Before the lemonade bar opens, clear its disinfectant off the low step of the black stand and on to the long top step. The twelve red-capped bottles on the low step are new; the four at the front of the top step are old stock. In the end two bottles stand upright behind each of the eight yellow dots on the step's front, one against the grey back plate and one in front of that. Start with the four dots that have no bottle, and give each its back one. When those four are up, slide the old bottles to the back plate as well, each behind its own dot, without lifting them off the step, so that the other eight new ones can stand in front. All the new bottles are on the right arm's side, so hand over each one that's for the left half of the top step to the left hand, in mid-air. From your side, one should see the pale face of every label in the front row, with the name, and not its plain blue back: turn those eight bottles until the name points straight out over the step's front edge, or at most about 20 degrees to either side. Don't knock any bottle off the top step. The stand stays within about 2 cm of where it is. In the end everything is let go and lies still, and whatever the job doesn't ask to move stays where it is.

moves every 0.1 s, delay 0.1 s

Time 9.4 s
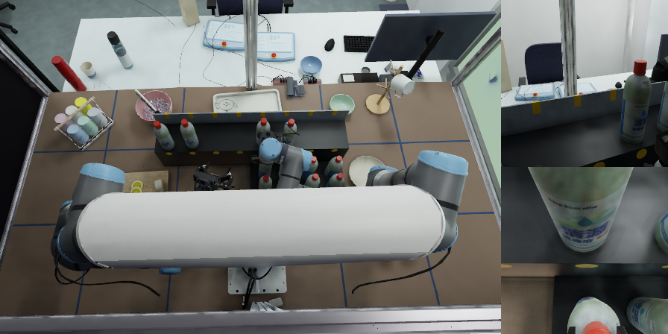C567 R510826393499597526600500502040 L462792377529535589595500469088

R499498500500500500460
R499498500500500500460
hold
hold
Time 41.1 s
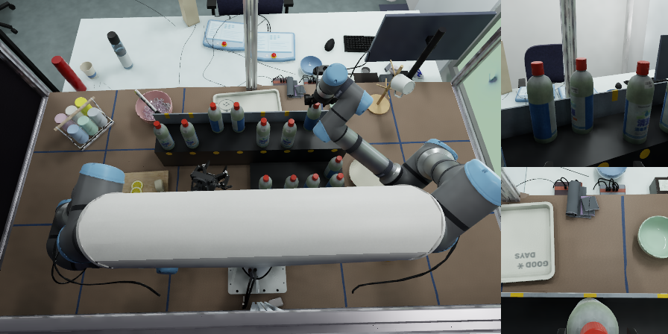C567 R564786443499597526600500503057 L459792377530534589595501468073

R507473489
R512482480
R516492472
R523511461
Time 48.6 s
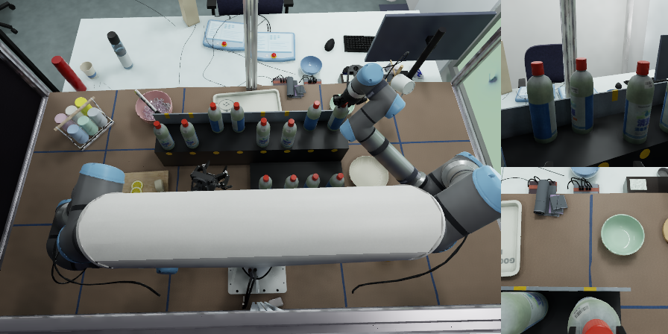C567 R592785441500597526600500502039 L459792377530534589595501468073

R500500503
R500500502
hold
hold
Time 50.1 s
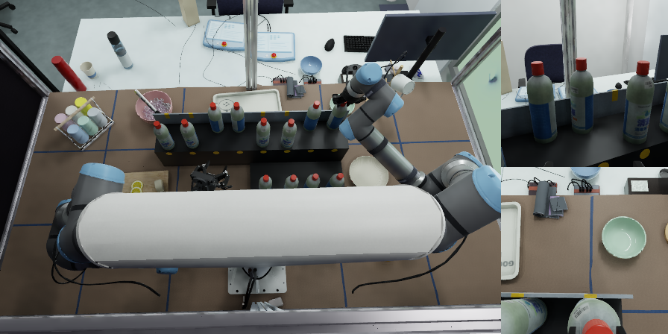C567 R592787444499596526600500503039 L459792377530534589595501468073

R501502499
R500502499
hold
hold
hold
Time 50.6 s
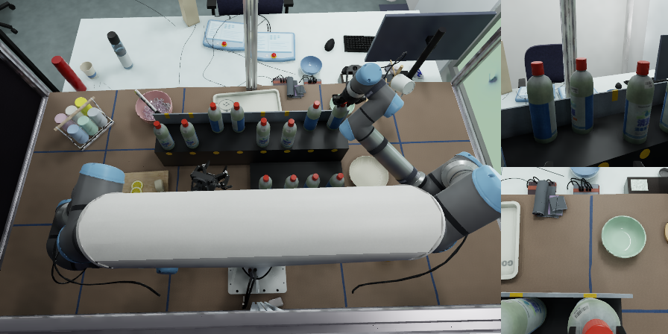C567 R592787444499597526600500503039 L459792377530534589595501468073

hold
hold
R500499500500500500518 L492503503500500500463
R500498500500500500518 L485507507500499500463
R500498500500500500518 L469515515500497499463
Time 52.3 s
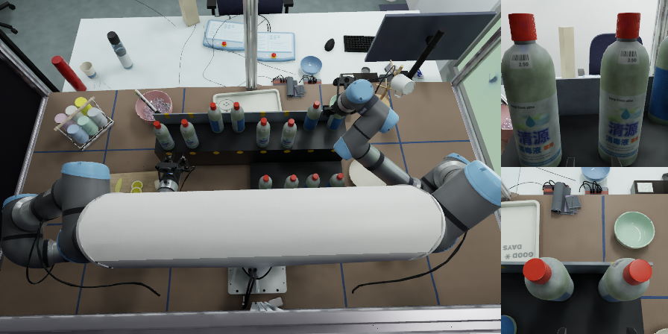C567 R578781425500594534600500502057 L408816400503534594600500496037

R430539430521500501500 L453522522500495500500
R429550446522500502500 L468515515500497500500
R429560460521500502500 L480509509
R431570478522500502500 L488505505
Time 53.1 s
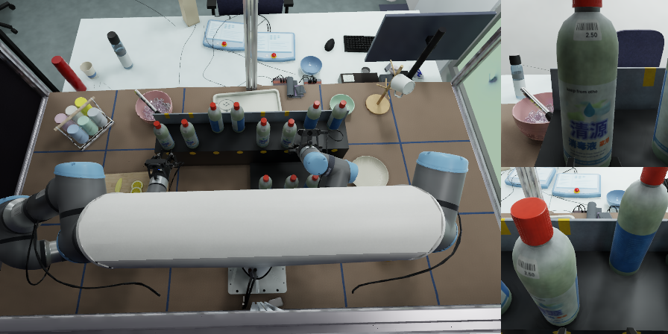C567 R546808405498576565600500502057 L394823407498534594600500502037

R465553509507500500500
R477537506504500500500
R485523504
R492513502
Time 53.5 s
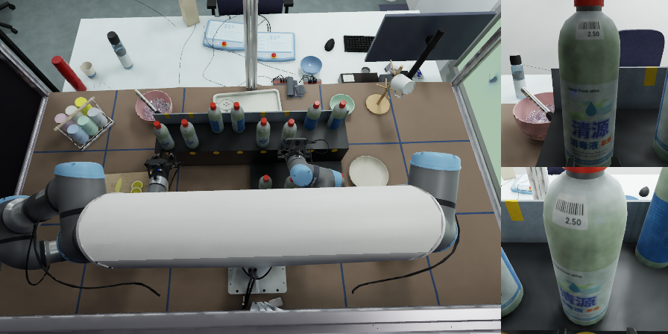C567 R537822407498571570600500502057 L394823407498534594600500502037

R496507501
R498504500
R499503500
hold
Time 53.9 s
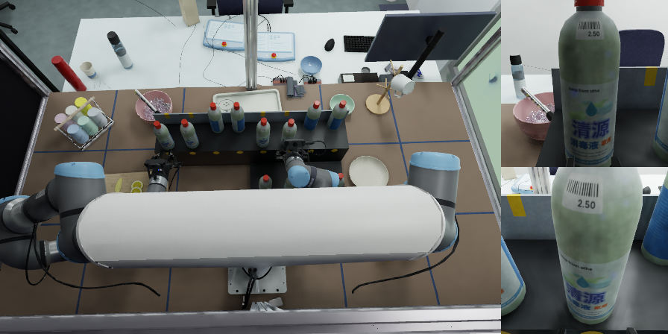C567 R536823407498571571600500502057 L394823407498534594600500502037

hold
hold
hold
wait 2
R500499509500500500480 L500500509
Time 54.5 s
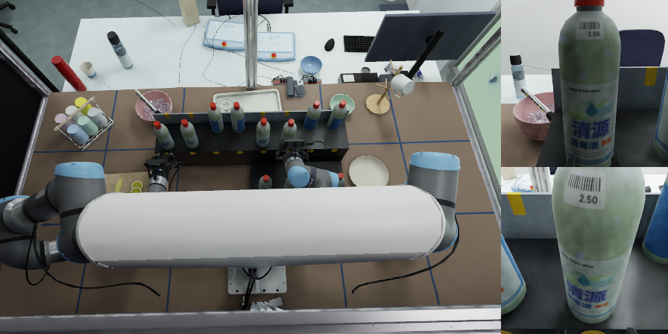C567 R536824407498571571600500502057 L394823407498534594600500502037

R500499519500500500480 L501500518
R500499531500500500480 L500500530
R501499540 L500500539
R501499546500500500490 L500500545
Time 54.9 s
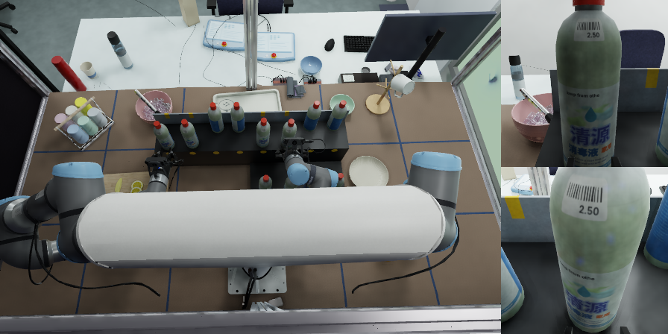C567 R536824411498571571600500502041 L394823410498534594600500502037

R501500549 L500500548
R501499551 L499499549
R501499552 L499499550
R501499547 L499499545
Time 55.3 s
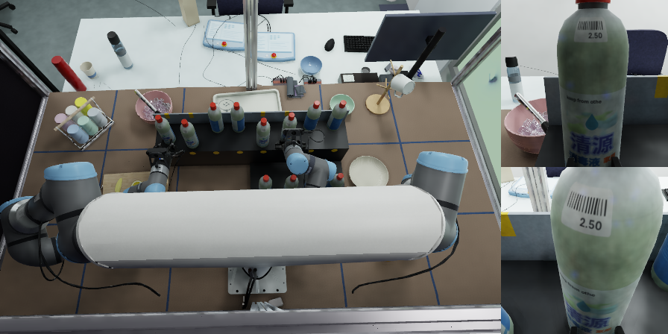C567 R536824423498571570600500502036 L394823422498534594600500502037

R501499542 L499499540
R501499533 L499500532
R501499525 L499500524
R501499516 L499500516
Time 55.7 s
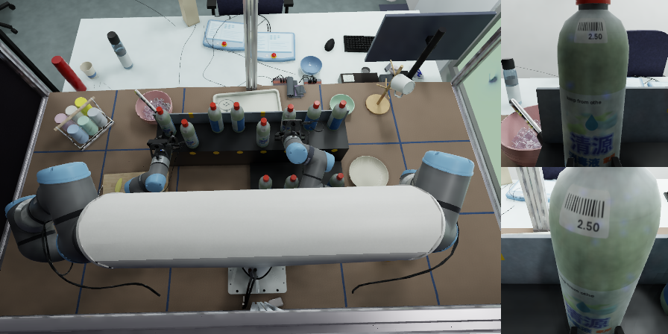C567 R535824432498571570600500502036 L394823430498534594600500502037

R501499510 L499500510
R501499506 L499500506
R501499504 L499500503
R500500502 L500500502
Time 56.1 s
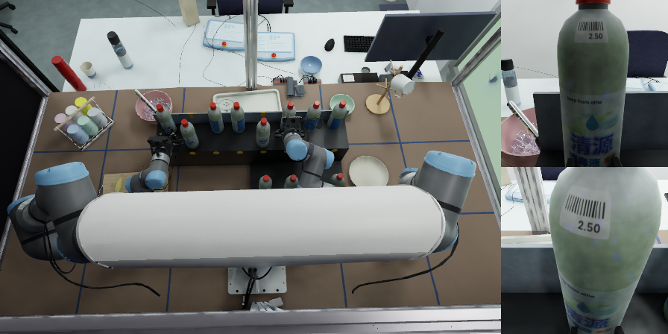C567 R535824435498571570600500502036 L393823433498534594600500502037

R500500501
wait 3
R500500491 L500500490
R500500481 L500500481
R500500462 L500500461
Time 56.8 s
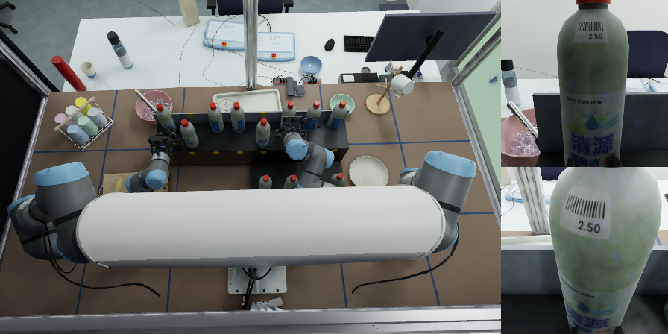C567 R536824435498571571600500502036 L393823433498534594600500502037

R500500445 L500500445
R497500436 L504500436
R493500432 L507499433
R482500440 L518499440
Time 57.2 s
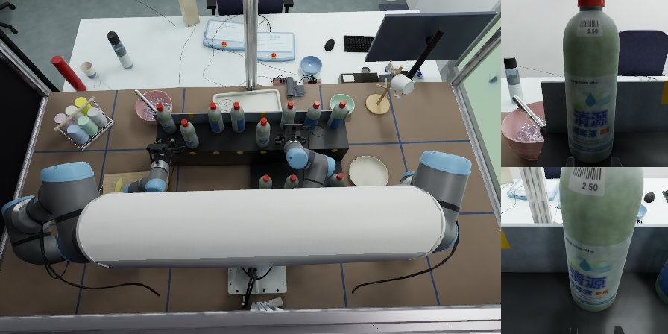C567 R535824422498571571600500502036 L394823420498534594600500502037

R472500448 L528499449
R455500463 L545499464
R441500475 L558499477
R434499486 L566499488
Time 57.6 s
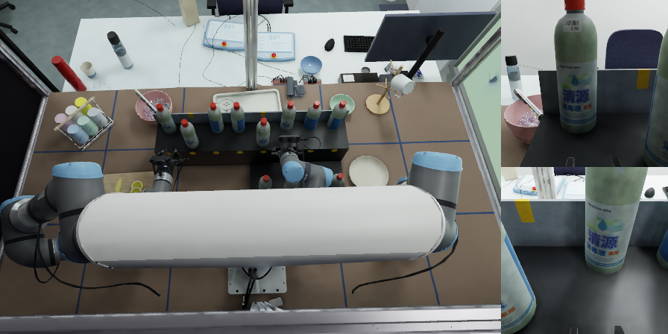C567 R529824411498571571600500502036 L400823410498534594600501502037

R432500493 L569499495
R440500497 L561499498
R449500498 L552499499
R465500499 L536499500
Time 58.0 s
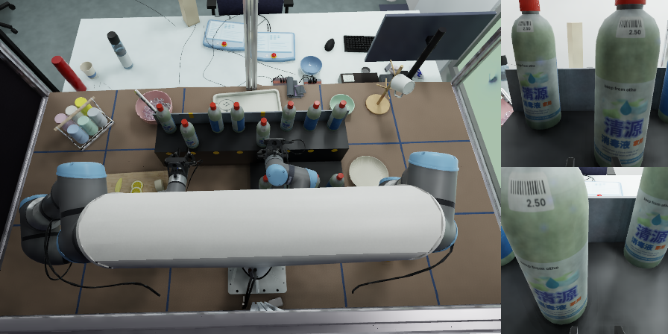C567 R514823409498571571600500502036 L416823409498534594600501502037

R478500499 L523500500
R488501499 L512500499
R494501499 L506501499
R497501498 L503501499
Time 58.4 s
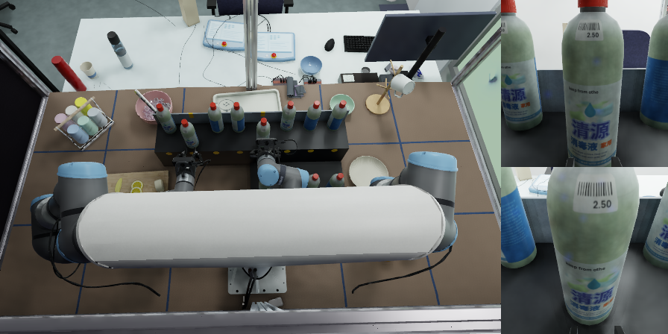C567 R507823409498571571600500502036 L422822409498534594600500502037

R499501498
R500500499
hold
hold
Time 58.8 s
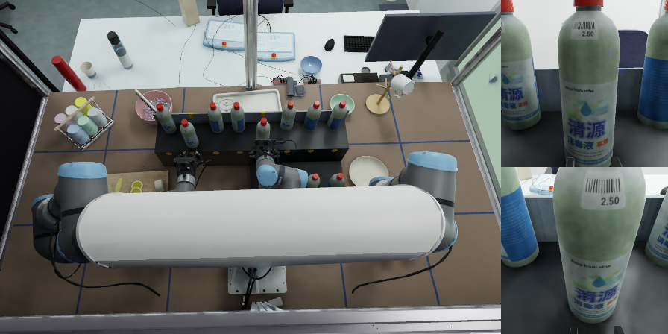C567 R507824408498571571600500502036 L423823409498534594600500502037

hold
R501500509 L499500509
R501500518 L499500517
R501500529 L499499528
R501500538 L499499537
R501499543 L499499542
R501499546 L499499545
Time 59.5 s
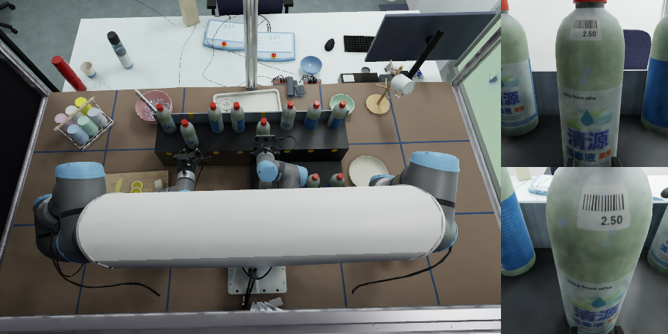C567 R507824415498571570600500502036 L423823415498534594600500502037

R502499548 L499499547
R502499548 L499498547
R502499544 L499498543
R502499539 L499498538
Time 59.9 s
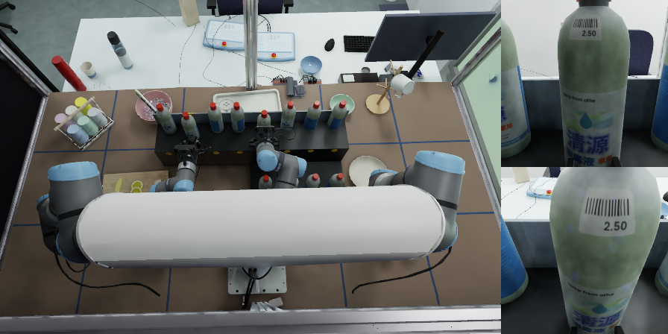C567 R507824425498571570600500502036 L422823425498534594600500502037

R501499531 L499498530
R501499524 L499499523
R501500516 L499499515
R500499510 L499499509
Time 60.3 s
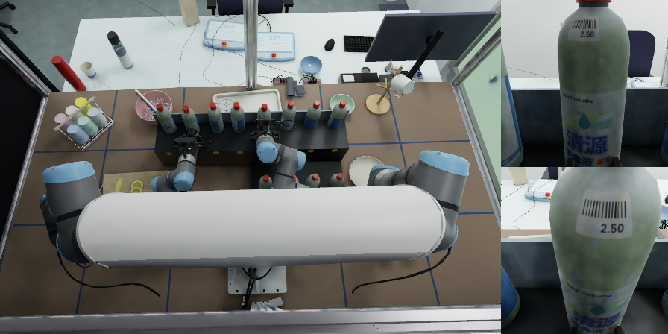C567 R507824433498571570600500502036 L422823432498534594600500502037

R500500506 L499499505
R500499503 L499499503
R500499502 L499499502
hold
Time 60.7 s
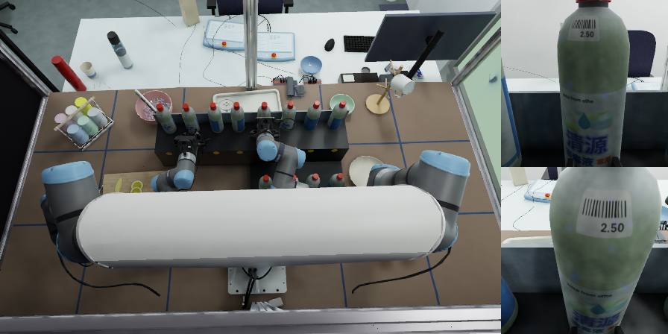C567 R507824434498571570600500502036 L422823434498534594600500502037

hold
hold
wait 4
R500496492500500500521 L501500490
R500492484500500500521 L501500480
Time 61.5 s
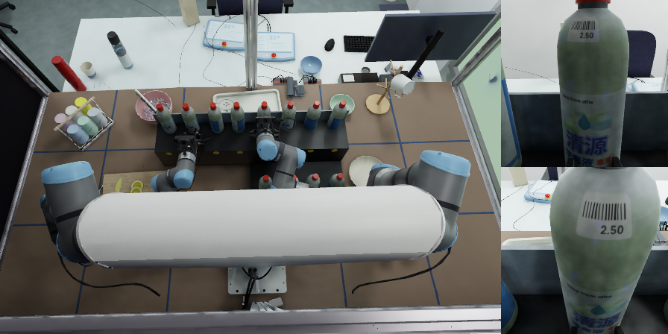C567 R507823434498571571600500502036 L422823434498534594600500502037

R500483466500500500521 L501500459
R501477450500500500521 L501500441
R502473430495500500510 L508494426500502499500
R502471415489500500500 L515488416500504500500
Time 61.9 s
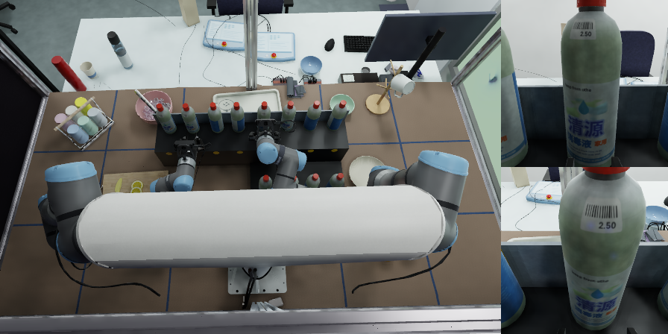C567 R507820428498571571600500502057 L422823426498534594600500502037

R503478403474500500500 L529475415500510500500
R503485394461500500500 L541464418500515500500
R504495391451500500500 L553454423500519500500
R503500389446500500500 L561446428500522500500
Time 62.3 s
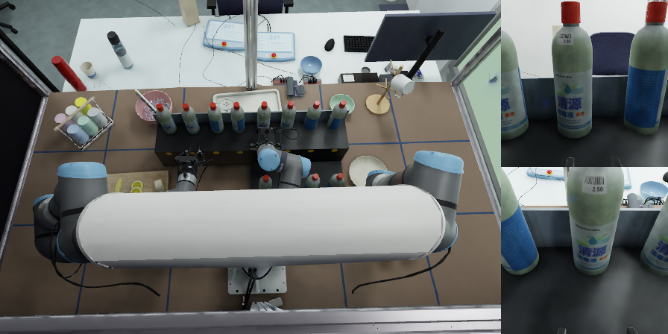C567 R508814403498585552600500503057 L430816404506534594600500493037

R504503398449500500500 L565443432500523500500
R503504407453500500500 L566442435500523500500
R503503423464500500500 L561446442500518500500
R502503438475500500500 L556451448500513500500
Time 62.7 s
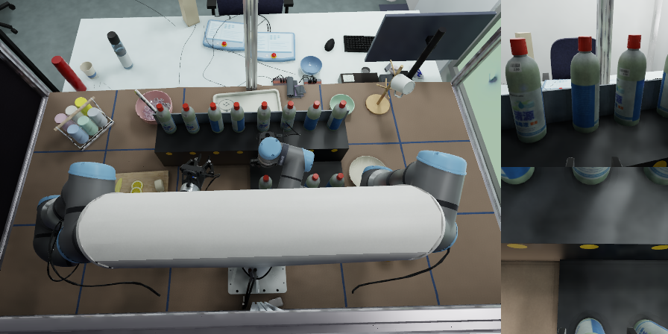C567 R509816379500599513600500503057 L446803388524534591597500475037

R501501458485500500500 L545460458500508499500
R501501474492500500500 L536468466500505500500
R500501484496500500500 L524478477
R501501491 L515487486
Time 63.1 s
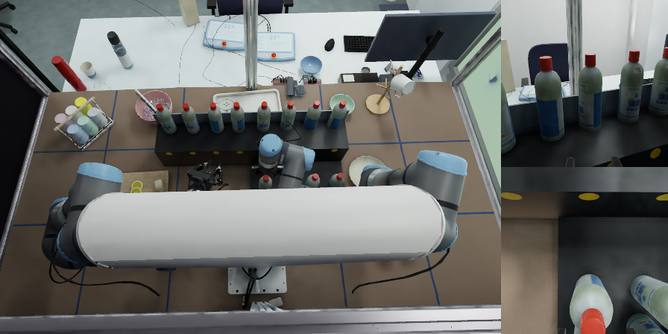C567 R509816370500600501600500503057 L457793379530534589595500468037

R501501495 L508493492
R501501497 L504497496
R501501498 L502498498
L502499499
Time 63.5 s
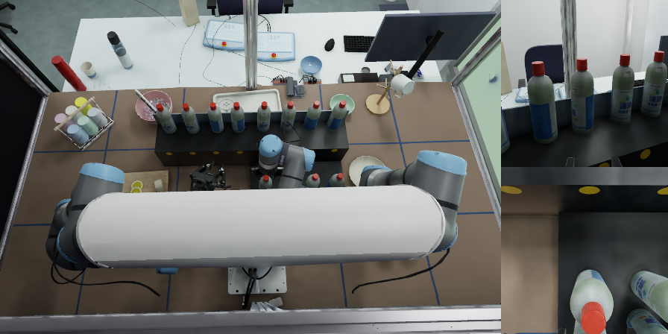C567 R510816369500600501600500502057 L459792377530534589595500468037

hold
hold
hold
hold
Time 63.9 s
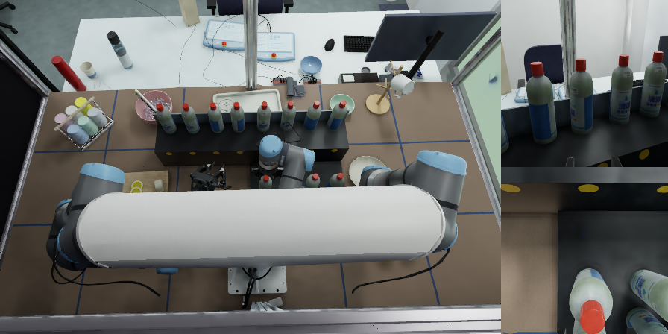C567 R510816369500600500600500502057 L459791377531534589595500467037

hold
R500506503
R500512506
R500521507
R500528507
R500527506
R500525504
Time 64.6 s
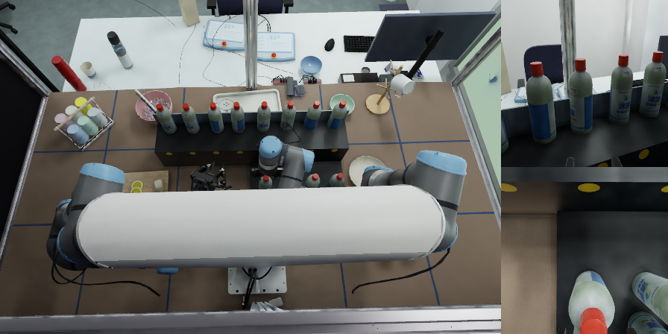C567 R510820370500600500600500502057 L459791377531534589595500467037

R500518502
R500512501
R500507501
R500504500
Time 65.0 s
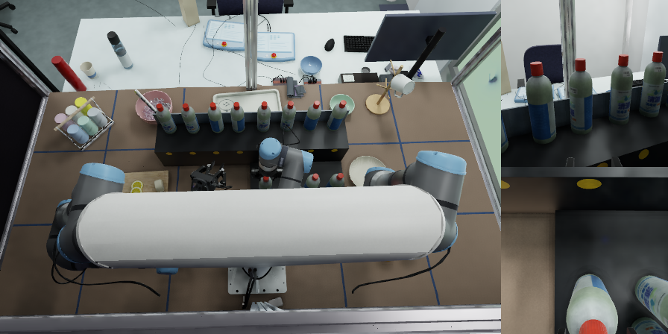C567 R510825371500600500600500502057 L459791377531534589595500467037

R500502500
hold
hold
hold
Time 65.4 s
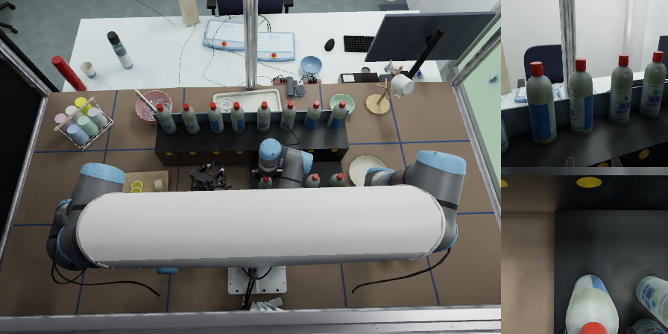C567 R510826371500600500600500502057 L459791377531534589595500467037

hold
R500498500500500500460
R500498500500500500460
R500498500500500500460
R499498500
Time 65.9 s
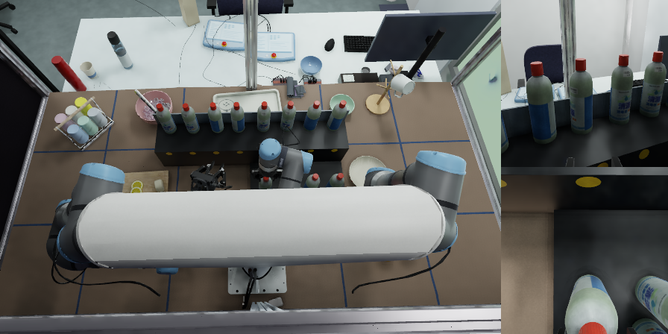C567 R510826371500600500600500502052 L459791377531534589595500467037

R499498500500500500460
R499498501500500501460
R499498501500500501460
R499499501500500501460
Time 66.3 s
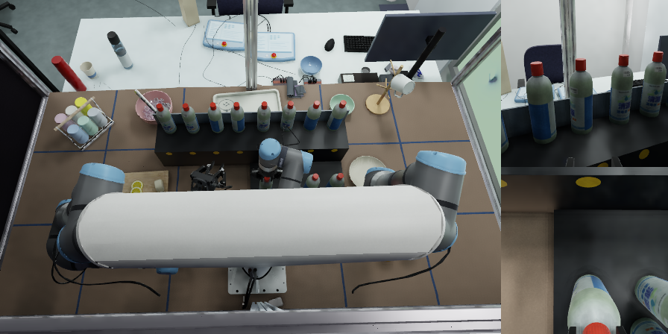C567 R510826371500600500600500502039 L459791377531534589595500467037

hold
hold
R500491500 L500500500500500500540
R500481500 L500500500500500500540
